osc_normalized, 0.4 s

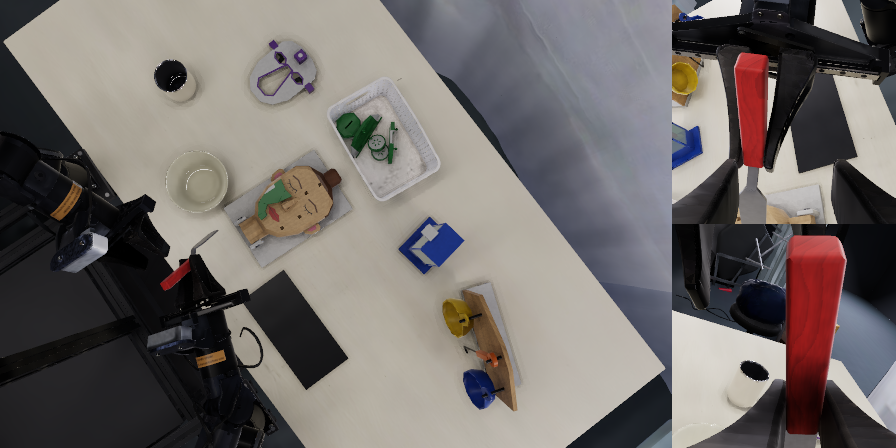R 156 -19 313, 34 94 -9, 86 -27 44, 14. L 125 26 350, 17 -78 -60, -89 14 -44, 40. Camera 348 -131 1175, 3 3 -100, 80 -60 0

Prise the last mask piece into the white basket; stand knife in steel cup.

[-0.089, -0.006, -0.043, -0.016, -0.018, 0.067, 1.00, -0.034, -0.012, 0.027, -0.001, -0.003, -0.034, 0.20]
